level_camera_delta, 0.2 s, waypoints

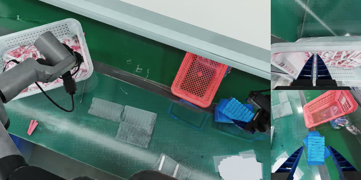R 375 1032 252, -47 81 35, 60 0 80, 85. L -259 1086 448, -9 96 25, -95 -1 -30, 7. Camera 1129, 0 95 30, 100 0 0

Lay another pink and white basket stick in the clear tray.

R500500500500500500501 L532436507504500499496
